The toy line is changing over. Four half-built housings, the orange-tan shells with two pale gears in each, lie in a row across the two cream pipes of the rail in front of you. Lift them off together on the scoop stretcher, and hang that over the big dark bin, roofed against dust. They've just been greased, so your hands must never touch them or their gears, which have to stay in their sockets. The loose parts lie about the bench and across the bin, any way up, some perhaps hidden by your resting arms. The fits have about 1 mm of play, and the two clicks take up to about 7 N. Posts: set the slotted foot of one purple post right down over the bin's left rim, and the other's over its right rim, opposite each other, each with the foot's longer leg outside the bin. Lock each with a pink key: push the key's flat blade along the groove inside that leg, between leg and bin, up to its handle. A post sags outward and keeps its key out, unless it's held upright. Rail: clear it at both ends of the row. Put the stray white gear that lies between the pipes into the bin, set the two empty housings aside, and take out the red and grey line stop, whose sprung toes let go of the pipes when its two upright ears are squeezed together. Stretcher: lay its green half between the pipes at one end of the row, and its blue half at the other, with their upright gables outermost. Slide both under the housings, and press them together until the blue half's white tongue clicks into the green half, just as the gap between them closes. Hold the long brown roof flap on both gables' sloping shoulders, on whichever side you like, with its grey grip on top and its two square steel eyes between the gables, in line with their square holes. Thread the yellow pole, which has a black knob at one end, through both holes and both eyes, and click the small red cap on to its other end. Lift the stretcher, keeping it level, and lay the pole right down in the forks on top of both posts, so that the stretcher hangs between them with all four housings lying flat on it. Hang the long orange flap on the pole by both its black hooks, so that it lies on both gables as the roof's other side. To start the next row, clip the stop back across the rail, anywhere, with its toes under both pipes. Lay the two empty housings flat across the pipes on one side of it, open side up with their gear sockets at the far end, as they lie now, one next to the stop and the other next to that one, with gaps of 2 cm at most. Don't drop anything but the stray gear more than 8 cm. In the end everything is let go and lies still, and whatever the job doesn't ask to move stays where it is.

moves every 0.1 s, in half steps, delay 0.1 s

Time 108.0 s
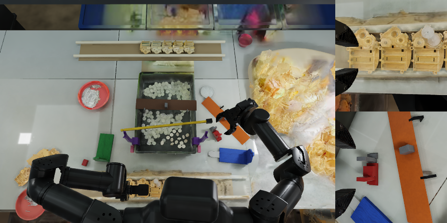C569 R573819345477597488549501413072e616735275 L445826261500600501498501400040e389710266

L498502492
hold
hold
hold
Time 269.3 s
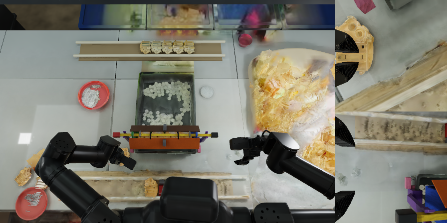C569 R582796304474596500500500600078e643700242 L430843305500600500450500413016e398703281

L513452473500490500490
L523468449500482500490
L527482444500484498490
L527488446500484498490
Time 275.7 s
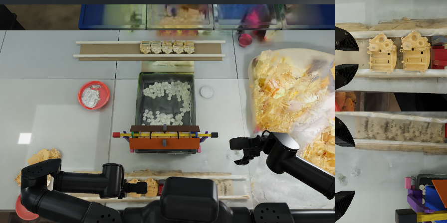C569 R582796304474596500500500600078e643700242 L443819262499600500499500400023e385707260

hold
hold
hold
hold
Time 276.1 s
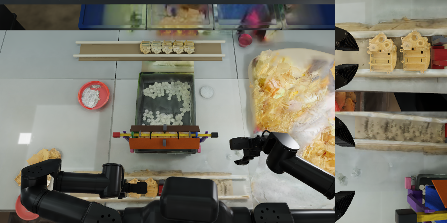C569 R582796304474596500500500600078e643700242 L443819262499600500499500400023e385707260

hold
hold
hold
hold
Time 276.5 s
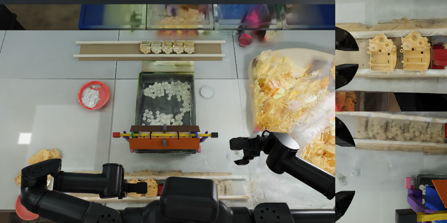C569 R582796304474596500500500600078e643700242 L443819262499600500499500400023e385707260

hold
hold
hold
hold
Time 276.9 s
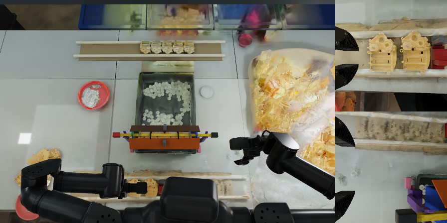C569 R582796304474596500500500600078e643700242 L443819262499600500499500400023e385707260

done
